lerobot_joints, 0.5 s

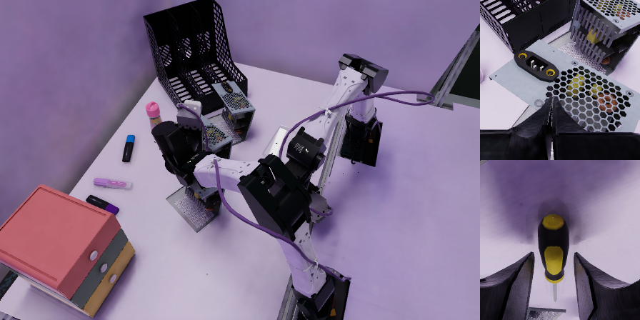R joints 69 114 81 -58 1 -81, 160 17 25, 1 -2 -100, 50 87 -1, 37. L joints -21 116 82 13 57 19, 441 -8 168, 18 -96 -20, -98 -18 -2, 0. Camera 84 595 942, 21 -57 -80, -94 -35 0
{"right_j1.pos": 69.4, "right_j2.pos": 114.3, "right_j3.pos": 81.2, "right_j4.pos": -57.7, "right_j5.pos": 0.6, "right_j6.pos": -80.7, "right_grip.pos": 45, "left_j1.pos": -21.1, "left_j2.pos": 115.7, "left_j3.pos": 81.7, "left_j4.pos": 12.8, "left_j5.pos": 57.0, "left_j6.pos": 19.0, "left_grip.pos": 0}

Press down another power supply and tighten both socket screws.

{"right_j1.pos": 70.9, "right_j2.pos": 115.4, "right_j3.pos": 81.0, "right_j4.pos": -56.8, "right_j5.pos": 3.7, "right_j6.pos": -79.2, "right_grip.pos": 46, "left_j1.pos": -21.1, "left_j2.pos": 115.6, "left_j3.pos": 81.8, "left_j4.pos": 11.6, "left_j5.pos": 56.6, "left_j6.pos": 18.3, "left_grip.pos": 0}
